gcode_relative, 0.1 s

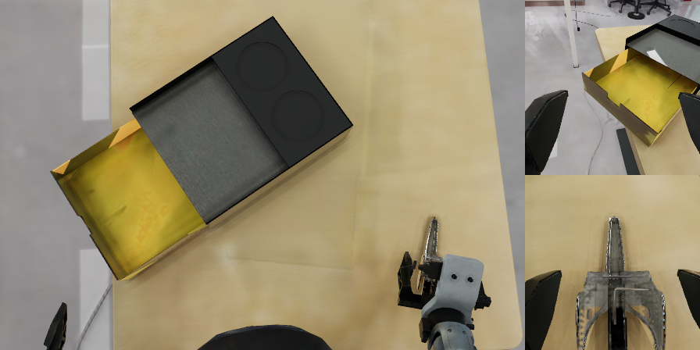R 144 -252 42, 69 -22 -69, -30 -95 0, 82. L 148 288 181, 91 -31 -26, -31 -95 4, 82. Camera 149 5 859, 19 -2 -98, -10 -99 0

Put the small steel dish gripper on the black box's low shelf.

T1 G91 G1 X0.4 Y0.8 Z0.1 A-0.2 B0.0 C0.2 S41.8
